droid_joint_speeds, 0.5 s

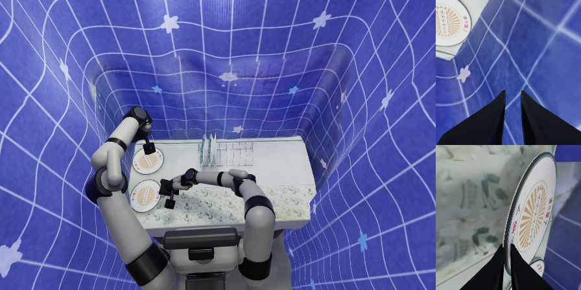R joints -46 -3 -86 -62 -49 -20 -19, 352 233 47, -1 66 -75, 0 75 66, 7. L joints -113 30 -112 -63 -3 -32 -80, 469 306 376, 1 62 -78, -61 63 49, 16. Camera -124 -36 1270, 52 -3 -85, -6 -100 0

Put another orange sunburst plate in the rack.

[-0.42, 0.19, 0.08, -0.61, 0.43, 0.16, -0.39, 1.00, 0.00, 0.00, 0.00, 0.00, 0.00, 0.00, 0.00, 0.82]
